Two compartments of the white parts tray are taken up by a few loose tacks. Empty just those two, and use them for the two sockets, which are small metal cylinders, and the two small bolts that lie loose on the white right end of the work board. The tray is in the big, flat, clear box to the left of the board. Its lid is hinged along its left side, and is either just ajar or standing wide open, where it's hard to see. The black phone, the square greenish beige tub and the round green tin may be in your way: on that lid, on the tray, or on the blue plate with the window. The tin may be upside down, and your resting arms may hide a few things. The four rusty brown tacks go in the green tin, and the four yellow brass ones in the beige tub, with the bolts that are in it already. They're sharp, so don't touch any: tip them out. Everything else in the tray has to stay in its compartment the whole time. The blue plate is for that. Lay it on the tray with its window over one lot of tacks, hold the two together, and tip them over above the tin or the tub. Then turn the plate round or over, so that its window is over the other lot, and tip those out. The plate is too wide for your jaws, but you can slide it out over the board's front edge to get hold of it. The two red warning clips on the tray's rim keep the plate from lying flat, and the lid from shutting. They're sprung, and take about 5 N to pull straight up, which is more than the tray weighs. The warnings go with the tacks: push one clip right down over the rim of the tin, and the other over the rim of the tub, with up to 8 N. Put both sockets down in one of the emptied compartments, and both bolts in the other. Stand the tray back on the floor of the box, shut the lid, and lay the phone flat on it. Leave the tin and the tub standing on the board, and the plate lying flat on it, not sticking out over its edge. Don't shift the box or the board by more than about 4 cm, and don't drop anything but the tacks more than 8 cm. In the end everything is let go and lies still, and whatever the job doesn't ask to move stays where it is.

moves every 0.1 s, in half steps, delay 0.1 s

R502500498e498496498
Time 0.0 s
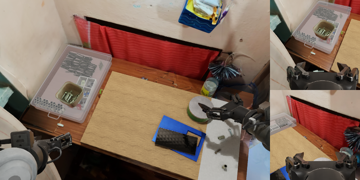C560 R563679345458557571586501550090e650627218 L433678311493581559599500512090e377607203

R511500496498498498500e498486491
R525500491497498493500e494468482
R539500488496498489500e491450475
R545500481493494484500e486432472
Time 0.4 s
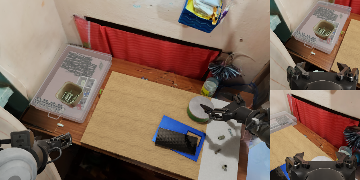C560 R565679344458559569585499552090e649622216 L433678311493581559599500512090e377607203

R550500476492492480500e479414473
R552498471489488477500e472400477
R545498465486484472500e464386488
R539496464485480468500e454376502
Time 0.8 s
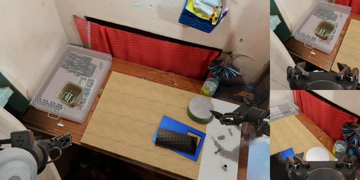C560 R573678338460568561580492560090e645605213 L433678311493581559599500512090e377607203

R524500456481476467500e447372517
R512502454477472466500e439374534
R497504450475468466500e432378548
R487508450473466465500e429390562
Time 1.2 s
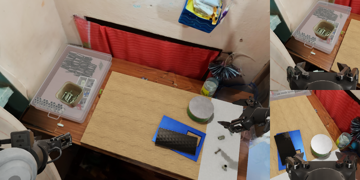C560 R575677328466584543564487576090e634582217 L433678311493581559599500512090e377607203

R477514448473466467500e427404570
R473516449472468471500e430420573
R473518449473470475500e435436571
R475516457478474481500e445452563
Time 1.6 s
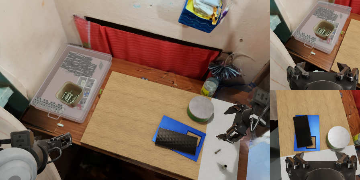C560 R569679317477596518541493591090e621564229 L433678311493581559599500512090e377607203

R481514467483480486500e457466548
R490508481490488492500e473482531
R497504493497496495500e489492514
hold
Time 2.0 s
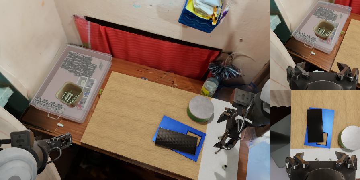C560 R566681311483598506530500595090e614558238 L433678311493581559599500512090e377607203

hold
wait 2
L498500502e499504496
L495500505505500495500e498516481
L490502510511498488500e495532460
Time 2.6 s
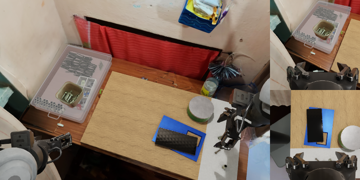C560 R566681311484599506530499595090e614558238 L433678312493580559599500512090e377608202

L490504510516498483500e496550446
L495506511519502480500e496568436
L508508512522506476500e501586433
L524508513525508473500e507602434
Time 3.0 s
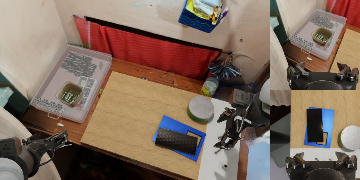C560 R566681311484599506530499595090e614558238 L431678315504572570598486510090e377620191

L549506511527514469500e515616442
L574500508530520468500e524628450
L603490507530526466500e531640470
L631478503532532466500e539642490
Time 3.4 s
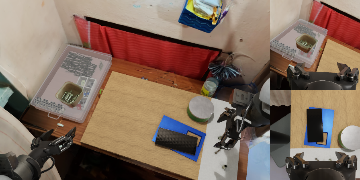C560 R566681311484599506530499595090e614558238 L443678318527552581593464492090e380644180

L648464496534536469500e546636506
L661452487533540471500e551628522
L661440477534540475500e552616534
L653436467531540478500e552600542
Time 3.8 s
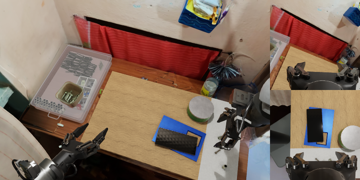C560 R566681311484599506530499595090e614558238 L473670316557523579577452458090e390671182

L640436460529538482500e547584545
L615444460526532485500e542564542
L586456464519524490500e532546532
L550474478512514494500e518526520
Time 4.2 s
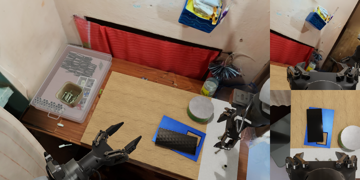C560 R566681311484599506530499595090e614558238 L499658309576501565558455432090e398687190

L521488490505506497500e506508508
L505496497
hold
hold
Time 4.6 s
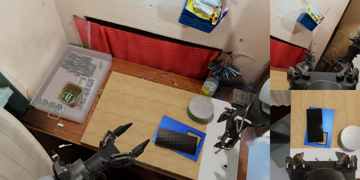C560 R566681311484599506530499595090e614558238 L504656307579497561554456428090e401690192

hold
L501502506e501504506
L505514526e507512522
L511534552502498502500e515522542
L523552573e521530564
L543566583501502506500e528532584
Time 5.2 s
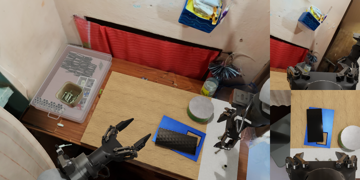C560 R566681311484599506530499595090e614558238 L505660313578497562555458428090e403693199

L567582587499506512500e532530604
L591592586502510517500e535520618
L612600578505514522500e539508628
L622608566508518530500e540496632
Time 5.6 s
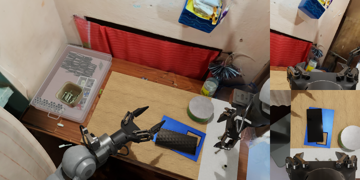C560 R566681311484599506530499595090e614558238 L521675330581503558555465424090e410698220

L623610554511520535500e541484630
L611606543512520538500e539472619
L593602533514518538500e536466606
L572588526515514534500e532466587
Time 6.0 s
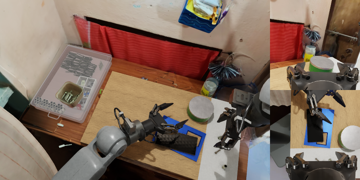C560 R566681311484599506530499595090e614558238 L545696340586519547550486415090e418695244

L549570519510512527500e524470565
L526542514506506518500e516480538
L506518510502502509500e507492516
L500506502
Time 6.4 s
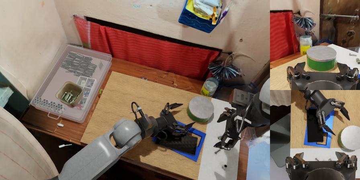C560 R566681311484599506530499595090e614558238 L554707344585530543545499411090e422690256

hold
hold
hold
L514508509e515502507
L542520522e540506521
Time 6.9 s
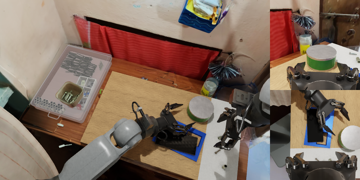C560 R566681311484599506530499595090e614558238 L555708344585531543545500411090e423690257

L551524522e548508525
L526518512e526504512
L503508507
hold
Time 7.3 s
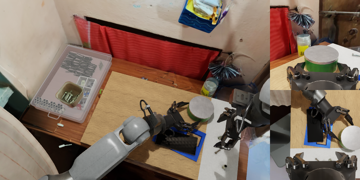C560 R566681311484599506530499595090e614558238 L561711347585530543545500411090e429691260

hold
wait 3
L500502500500500500460
L500502500500500500460
L500502500500500500460
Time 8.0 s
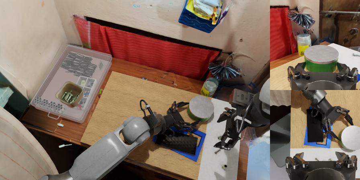C560 R566681311484599506530499595090e614558238 L561711347585530543545500411087e429691260

L500502500500500500460
L500502500500500500460
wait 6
L500482500
L500464500
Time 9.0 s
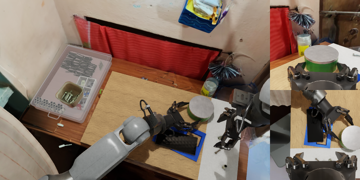C560 R566681311484599506530499595090e614558238 L561711347585531543545500411087e429690260

L500436498
L502414500
L503408503e480458533
L504414501e478450536
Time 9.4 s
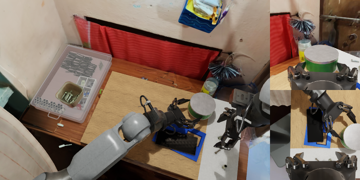C560 R566681311484599506530499595090e614558238 L561702347585532543546499411087e428687263

L502446498543516518490
L503476497580530538490
L502496492586534546490
L504492493588534544490
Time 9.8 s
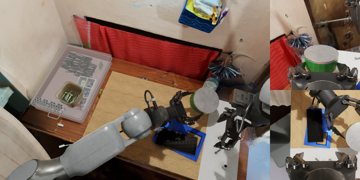C560 R566681311484599506530499595090e614558238 L561694348585531544530540413087e422674271

L504492493588534544490
L504492493586534544490
L503490495588534544490
L503492495588534546490
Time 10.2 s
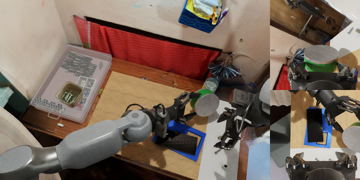C560 R566681311484599506530499595090e614558238 L561694348585531543490589456087e419658277

L506492491586534546490
L506490493586534544490
L503494495586534544490
L503496497586534544490
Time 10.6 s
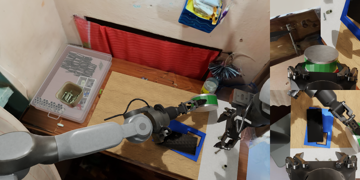C560 R566681311484599506530499595090e614558238 L561694347584532543455586524087e420642283

L503494497588534544490e519440517
L500494500588532544490e522444513
L500496502586530544490
L500496500586532544490
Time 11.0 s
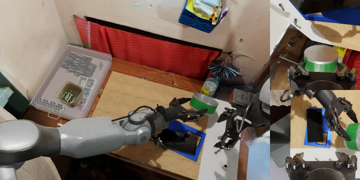C560 R566681311484599506530499595090e614558238 L561694347585532543448533579087e424630286

L500494502550518525490e515468505
L497496503511502507490e496500499
L502492502
L504492499
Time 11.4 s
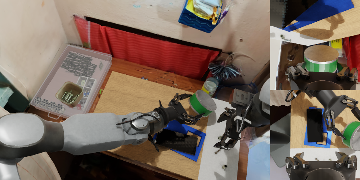C560 R566681311484599506530499595090e614558238 L561694347584532543454500589087e428623288

L504492499
L504492499
L504492499
L502494498
L500496498
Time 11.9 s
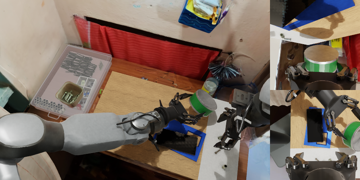C560 R566681311484599506530499595090e614558238 L561693347584532544454500589087e428623288

hold
hold
hold
L493496503500500498490e491508496
L472490508500494492490e464528486
